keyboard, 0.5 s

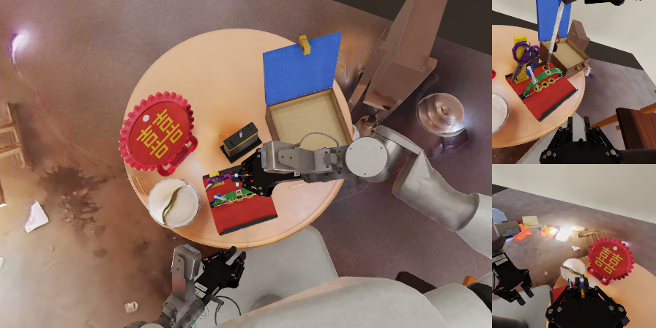R -17 835 178, -87 49 -2, -3 -2 100, 5. L -18 966 35, 59 49 64, 81 -38 -45, 19. Camera 1176, 0 97 24, 100 0 0

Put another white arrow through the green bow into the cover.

R> a1 f14 s2 k1 x5
